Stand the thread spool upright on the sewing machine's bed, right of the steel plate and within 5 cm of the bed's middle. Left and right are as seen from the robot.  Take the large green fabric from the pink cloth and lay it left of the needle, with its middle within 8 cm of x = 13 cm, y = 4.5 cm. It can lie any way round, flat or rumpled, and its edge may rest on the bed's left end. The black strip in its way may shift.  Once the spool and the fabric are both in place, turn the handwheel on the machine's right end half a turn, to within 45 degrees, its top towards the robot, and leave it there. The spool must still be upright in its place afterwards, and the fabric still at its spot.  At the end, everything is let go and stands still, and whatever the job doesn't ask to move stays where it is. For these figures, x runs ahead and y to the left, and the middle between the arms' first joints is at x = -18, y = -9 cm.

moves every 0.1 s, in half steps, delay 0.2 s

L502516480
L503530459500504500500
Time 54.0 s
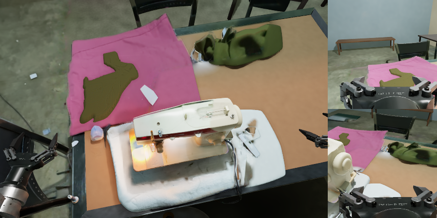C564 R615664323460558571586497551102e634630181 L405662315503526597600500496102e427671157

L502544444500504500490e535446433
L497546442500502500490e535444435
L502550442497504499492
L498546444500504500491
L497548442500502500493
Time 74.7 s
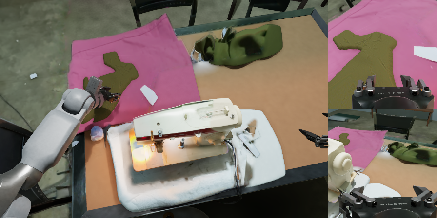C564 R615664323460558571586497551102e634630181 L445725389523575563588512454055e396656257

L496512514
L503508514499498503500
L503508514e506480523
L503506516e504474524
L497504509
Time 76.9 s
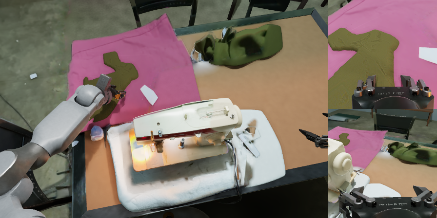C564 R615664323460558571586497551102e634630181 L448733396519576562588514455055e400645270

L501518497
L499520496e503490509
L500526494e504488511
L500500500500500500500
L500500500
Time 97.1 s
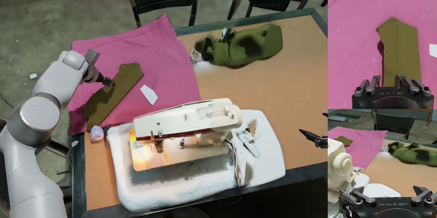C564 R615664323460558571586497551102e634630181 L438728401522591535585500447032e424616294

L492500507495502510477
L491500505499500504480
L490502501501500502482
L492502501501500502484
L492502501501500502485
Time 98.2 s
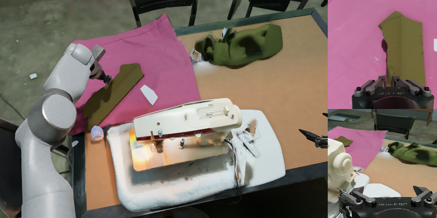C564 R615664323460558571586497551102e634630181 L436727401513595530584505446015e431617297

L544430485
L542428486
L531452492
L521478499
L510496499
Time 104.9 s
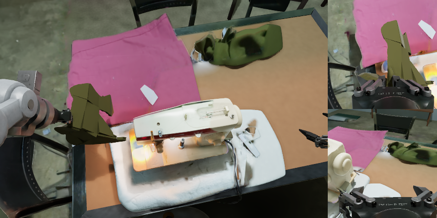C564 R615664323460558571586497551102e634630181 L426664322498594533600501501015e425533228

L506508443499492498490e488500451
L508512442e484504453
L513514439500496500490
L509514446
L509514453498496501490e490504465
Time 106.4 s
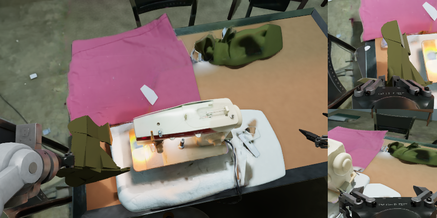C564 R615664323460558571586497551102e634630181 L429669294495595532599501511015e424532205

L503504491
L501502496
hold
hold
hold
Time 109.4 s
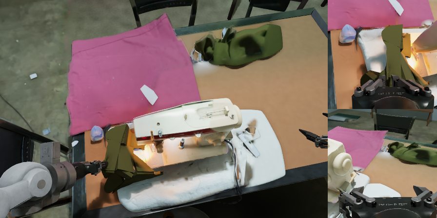C564 R615664323460558571586497551102e634630181 L450692296532587537594466499014e392556219

L491538467489500498490
L489542466487500500490
L490542463487500498490
L493540460487502500490
L494536458487502500490
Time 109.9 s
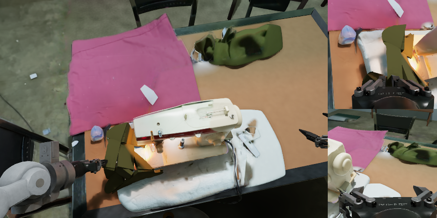C564 R615664323460558571586497551102e634630181 L449695299535585538593463498014e388561220

L497532454485500501490
L499530454485500501490
L499530454485502501490
L499530454485502501490
L499530452485502501490
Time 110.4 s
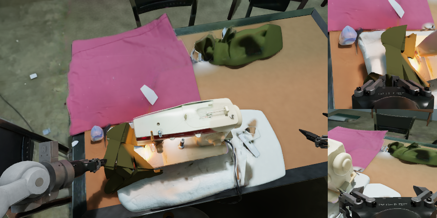C564 R615664323460558571586497551102e634630181 L449696299535585539593463498013e387563220

L499530452485500501490
L499530454485500501490
L501530453485502501490
L501528453485502501490
L501528453485502501490
L497514459486502503490
L493500467484502503490
L489486479484500503490
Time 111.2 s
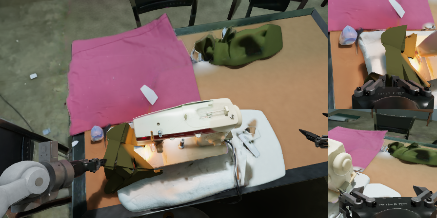C564 R615664323460558571586497551102e634630181 L448696299535586538593463499013e387563220

L489476491489500504490
L488472502491502503490
L487464519
L475466538
L467472545501498497490
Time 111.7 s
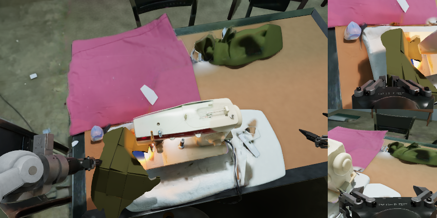C564 R615664323460558571586497551102e634630181 L445690298533589530594465502013e391557219

L460486551503498497490
L459496554503498495490
L464506550
L468512549
L482510529
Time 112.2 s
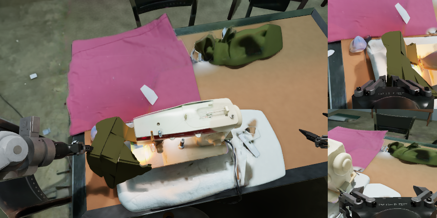C564 R615664323460558571586497551102e634630181 L437686309535588531593463502012e390558220

L487512523502500499490
L491514522
L489516523
L491512518
L494510515
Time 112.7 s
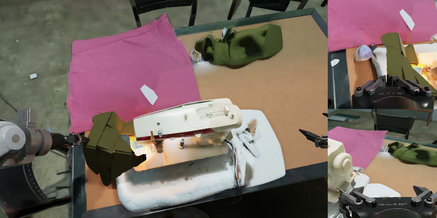C564 R615664323460558571586497551102e634630181 L433690316535588533593462501012e388562226

L496508512
L496506512502498499490
L494506513
L496508512
L498508511
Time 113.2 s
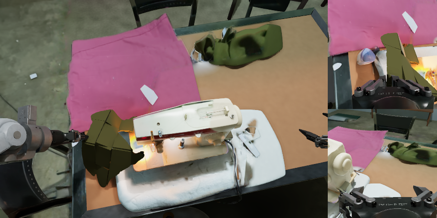C564 R615664323460558571586497551102e634630181 L430692320535588534593462502012e388564229

L500504506
hold
hold
hold
hold
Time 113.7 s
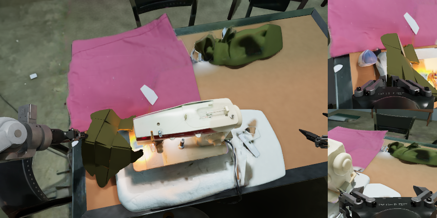C564 R615664323460558571586497551102e634630181 L430693321535587534593462502012e387565231

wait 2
L500506500
L501510502
L499514503
L499516504499502498490
L499516504
L497514505
L499512504
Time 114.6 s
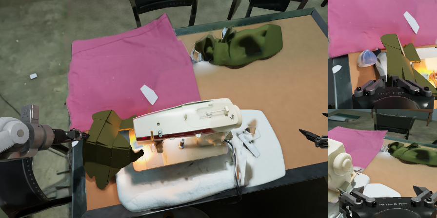C564 R615664323460558571586497551102e634630181 L430696322536587533592462501012e387566233

L501514504499500498490
L501510502
L502510499
L502514499501500497490
L503516497
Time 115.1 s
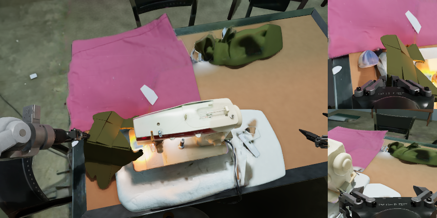C564 R615664323460558571586497551102e634630181 L430699323536587533592461501012e386568236

L503518495499500496490
L505516496
L503516495
L504516494499500498490
L504518494
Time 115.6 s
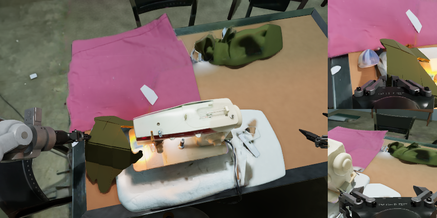C564 R615664323460558571586497551102e634630181 L430702323538586533591460501012e385571237

L506516492499500496490
L506514492
L505516490
L505514490499500496490e489518493
L508514485e485520488
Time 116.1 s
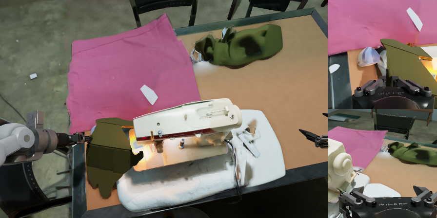C564 R615664323460558571586497551102e634630181 L430706322539586533591458501012e384573238

L507514483
L509512482499502498490
L509512482
L510514480499502496490
L509512478
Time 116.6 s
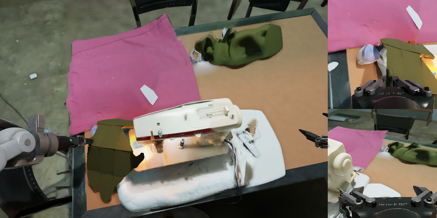C564 R615664323460558571586497551102e634630181 L431708321541585534590456501011e382576236

L508512478497500497490
L508508480e488516483
L506508481499500496490e487518479
L511506482
L507506483
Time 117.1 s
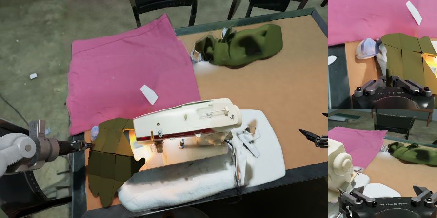C564 R615664323460558571586497551102e634630181 L432710317543584533589455501011e381578234

L507506483499502498490
L506508481
L509508482499502496490e489518480
L508508480e488522477
L507506483
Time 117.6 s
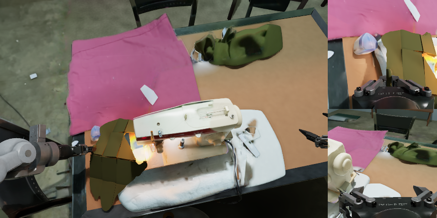C564 R615664323460558571586497551102e634630181 L434712313545583532588453499011e379581232

L509506482
L508508480499500498490
L508508480499500496490
L507508483
L505504490e492516484
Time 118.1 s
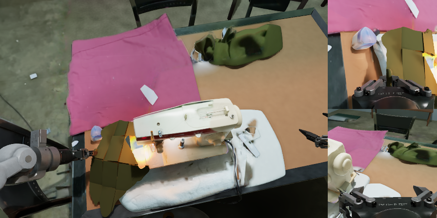C564 R615664323460558571586497551102e634630181 L435713310546583532587451499011e377584228

L506504487499502498490e491518480
L508504487
L509506484501502496490
L509508482
L507508483
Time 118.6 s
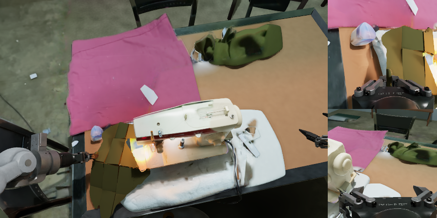C564 R615664323460558571586497551102e634630181 L436714308548582532587450498011e376586225

L508506485499500498490
L509508482
L509510482499500496490e492520484
L509508482e492520482
L507508483499502496490
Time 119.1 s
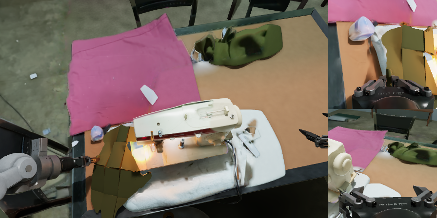C564 R615664323460558571586497551102e634630181 L437716305550581532586448498011e375588223

L509508482
L506512481
L504508486
L506508487499500496490
L506508485e496516487
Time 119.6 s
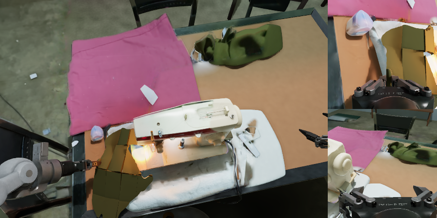C564 R615664323460558571586497551102e634630181 L439717302551580531584447498011e374591220

L505512484
L507510483499502498490
L509510482
L509512478497502497490
L509510478497502497490
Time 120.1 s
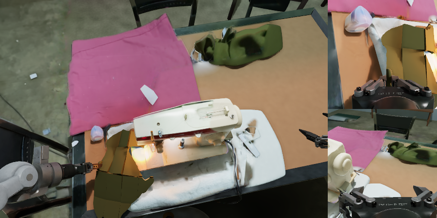C564 R615664323460558571586497551102e634630181 L440719300553579531583445497011e373593219

L508510480499500496490
L506508487
L506504492
L504502494
L504502494
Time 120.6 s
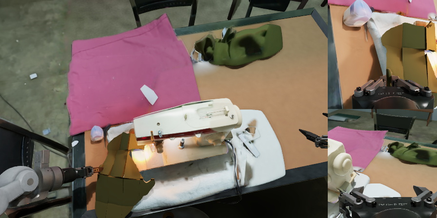C564 R615664323460558571586497551102e634630181 L441720297555578531582443497011e373595218

L504502494
L504502494
L503502495
L503500495
L501500496
L500500500
hold
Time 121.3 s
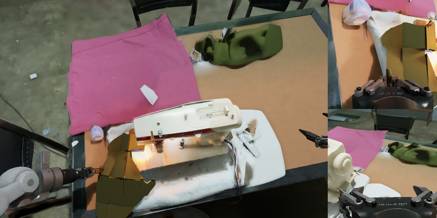C564 R615664323460558571586497551102e634630181 L441721296555578530582443497011e373595217

hold
hold
hold
hold
hold
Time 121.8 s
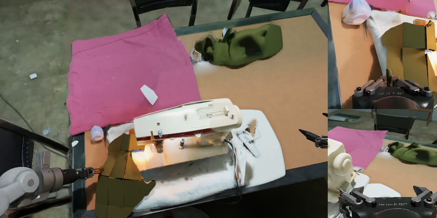C564 R615664323460558571586497551102e634630181 L441721296555578530582443497011e373595217

hold
hold
hold
hold
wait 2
R489502504498490501500 L500500500500500500528
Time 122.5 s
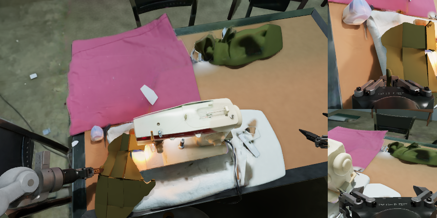C564 R615664323460558571586497551102e634629182 L441721296555578530582443497010e373595217

R477504508496482501500 L500500500500500500528
R465510514492472501500e545450552 L499494498498502501523
R457512517490466501500e553440569 L497490497499502503507
R457514517489464499500 L482474498498504507500
R458512518491466499500 L475462494497506509500
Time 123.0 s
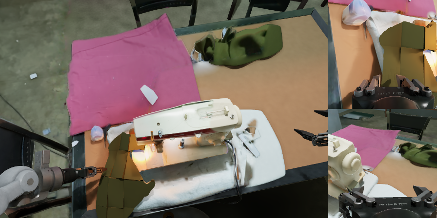C564 R609665325448560562577500564102e640625189 L441720297555578530582443496036e374593218

R458510520492464501500 L467448503498508513508
R456508519492464501500 L466446505499508515508e537406528
R462510519492468501500 L465442514499510515520e542406530
R465510516492472501500 L465444516499510515516
R475512513494478500500 L468450517500506513511
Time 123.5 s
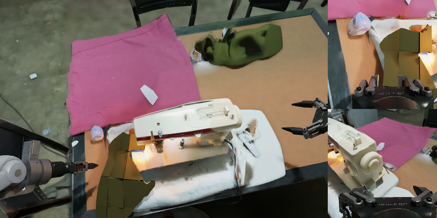C564 R596667329431563535550506587102e651617213 L433706298548584525588453491048e380575221

R468512513492474501500 L469450521501506515514
R461512515490466501500 L466448518499508515512e542438513
R454512520492464501500 L478464516501506510508e533454516
R456514521492464501500 L487490506
R456514519489464499500 L497504497
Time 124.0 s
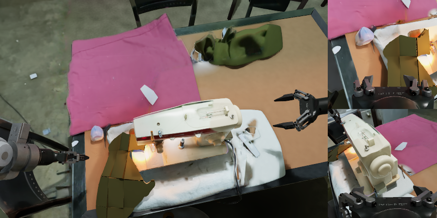C564 R586669332424564511524513596102e653615235 L426694303540589523592463485069e387563223

R458512520489468499500 L499504496
R475508513494480500500 L499502496
R482508510496484499500 L499502496e510490511
R482508508494482502500 Le510488511
R476508510494482502500 L499502496
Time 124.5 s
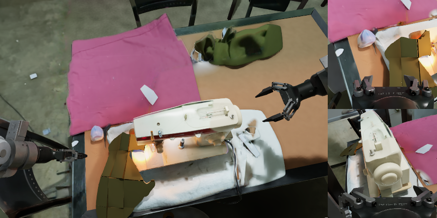C564 R578671335424564489502519598102e651613256 L426694303540589523592463485069e389561224

R484508510496486499500
R492504507499492496500
R496502506499494498500
R493502504498492501500
R492504503497492499500
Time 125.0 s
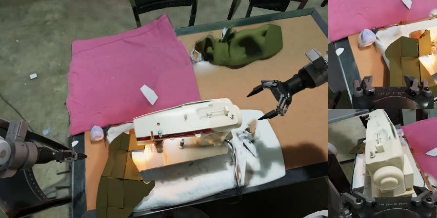C564 R573673336425563478489522597102e647607268 L426694303539589523592463485069e390560225

R495502504497492499500
R493502504497492499500
R497506505499494496500
hold
hold
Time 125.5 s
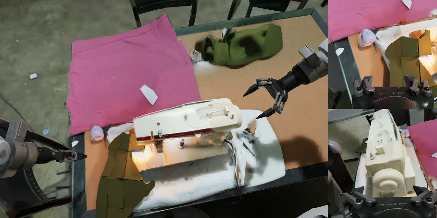C564 R571673337427562471482524596102e643599275 L426694303539589523592463485069e390559225

hold
hold
R488508496491500499500
R477518493482500498500
R471530489475498494500
R477534487475498494500
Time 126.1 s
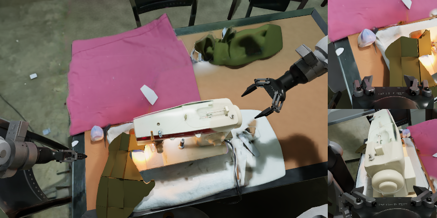C564 R569674337427561469482527595102e640597279 L426694303539589523592463485069e390559225

R489526491485498492500
R496522493491500492500e478492522
R487516494493502498500
R484516491493500498500
R489508493
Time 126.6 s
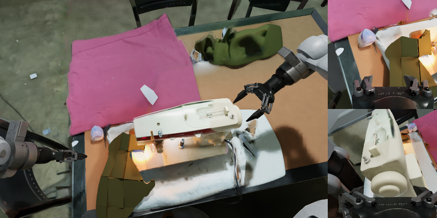C564 R563680334430558459483542589102e629588290 L426694303539589523592463485069e390559225

R490506495496500499500
R490506495
R490508495
R490506495
R489506493496500501500e487494511
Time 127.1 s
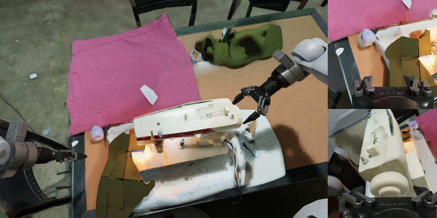C564 R562681333430557458484545588102e628589292 L426694303539589523592463485069e390559225

R489506493e484494514
R496510495
R497504499499500498494
R499502498499498498494
R499500498500500500488
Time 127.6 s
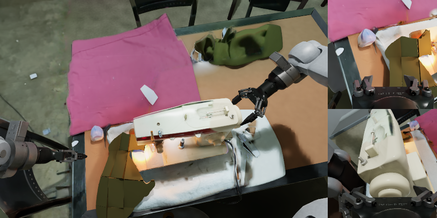C564 R560683332430557457483546587101e626588294 L426694303539589523592463485069e390559225

R500500500500500500488
R500502500500500500488
R500502500500500500488
R500500500500500500488
R499500498498500501488
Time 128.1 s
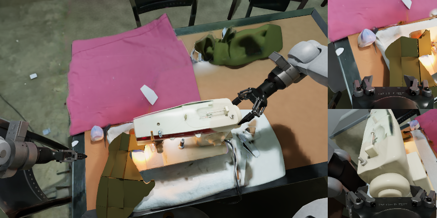C564 R560683332430557457483546587084e626588294 L426694303539589523592463485069e390559225

R501500496498498501488
R501500496498498501494
R501500496500498500494
R499500496500498500494
R499500496500498500504
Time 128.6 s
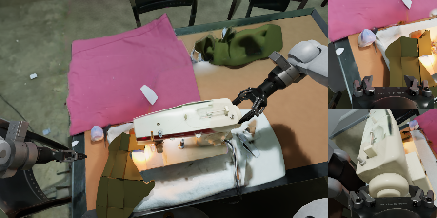C564 R560683333430557457484546587080e627588292 L426694303539589523592463485069e390559225

R499500496
R499500496
R499500496
R499500496
R499500496
R499500496
R499500496516500503500
R499500498532500506500
R499498498537500509500
R497498499539500508500
R497498499539502508500
R497498499539502508500
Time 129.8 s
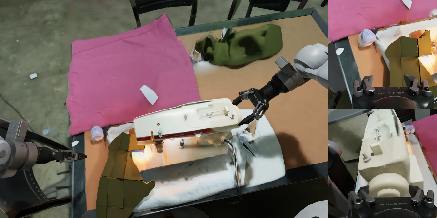C564 R560683333428562469481526595080e633587284 L426694303539589523592463485069e390559225

R498498501537502511500
R498498501537502511500
R498498501539502508500
R496496501539502508500
R496496501537500511500
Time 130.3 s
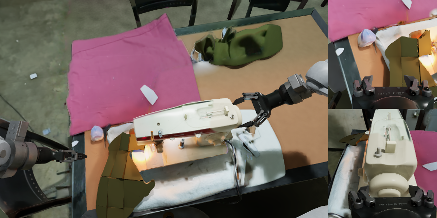C564 R560683334424564494480486597080e646598263 L426694303539589523592463485069e390559225

R497496503537500511500
R497496503537502511500e508702392
R495494504538502513500
R495494504540502512500
R497494503540502512500
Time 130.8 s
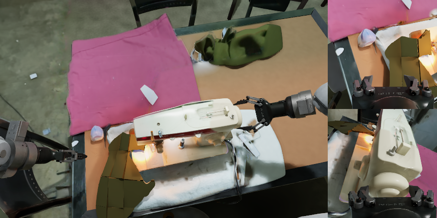C564 R560683334420559512481456588080e652626242 L426694303539589523592463485069e390559225

R497492503538502513500
R497492503537502511500
R497492503537502511500
R497492503538502513500
R497492503538502513500
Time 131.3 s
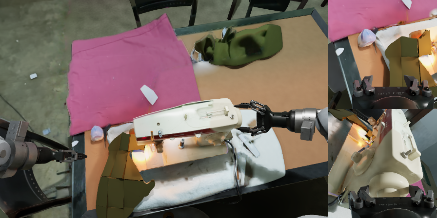C564 R560683335416545531485427566079e645650224 L426694303539589523592463485069e390559225

R497492503538502513500
R497492503538502513500
R497490503538502513500
R497490499544500511500e589334525
R497490497549498513500e544414517
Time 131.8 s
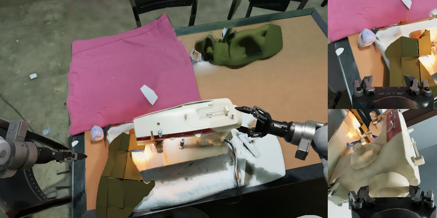C564 R559682335414527543491409540080e638659214 L426694303539589523592463485069e390559225

R497490497551498514500e509482508
R499488496549498515500
R499490498542498513500
R501488502539500514500e484538508
R501488502539500514500e498516524
